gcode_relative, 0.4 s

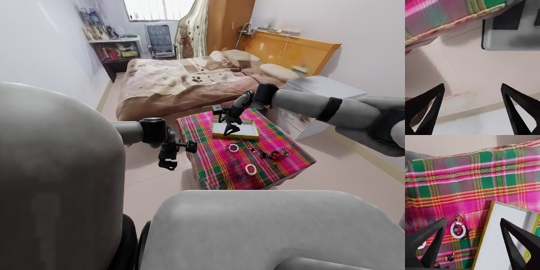R 486 -54 139, -2 39 -92, 98 17 6, 89. L 334 181 81, -4 -1 -100, -100 -1 4, 89. Base. Camera 68 57 535, 68 -1 -73, 0 -100 1

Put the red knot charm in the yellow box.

T1 G91 G1 X-23.5 Y-7.3 Z-27.7 A-11.5 B1.0 C0.1 S89.0
T2 G91 G1 X0.0 Y0.0 Z0.0 A0.0 B0.0 C0.0 S89.2
